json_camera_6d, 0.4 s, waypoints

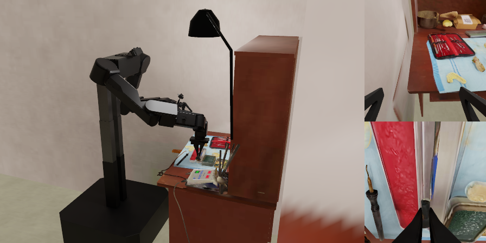R 91 180 1771, -4 98 21, 98 8 -19, 9. L 40 -52 2125, 88 44 -16, -33 34 -88, 99. Camera 804, 0 -94 -34
{"right": {"position": [0.091, 0.180, 1.771], "rotation": [0.203, -0.201, 0.958, 0.978, 0.084, -0.190], "gripper": 0.009}, "left": {"position": [0.040, -0.052, 2.125], "rotation": [0.328, -0.833, -0.445, -0.331, 0.340, -0.880], "gripper": 0.099}}

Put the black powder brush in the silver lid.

{"right": {"position": [0.101, 0.185, 1.770], "rotation": [0.203, -0.181, 0.962, 0.979, 0.069, -0.193], "gripper": 0.000}, "left": {"position": [0.040, -0.052, 2.124], "rotation": [0.329, -0.833, -0.444, -0.329, 0.340, -0.881], "gripper": 0.099}}
